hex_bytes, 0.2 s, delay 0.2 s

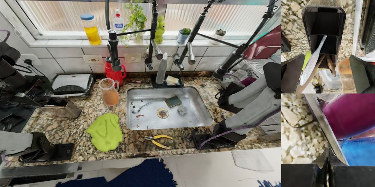R 627 521 386, 73 34 59, 63 -67 -39, 0. L -452 398 272, -3 100 0, 7 1 100, 87. Camera 561, 3 79 61, 100 -3 0

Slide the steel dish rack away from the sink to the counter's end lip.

7EF83283E800800800FFF800800800800800800000
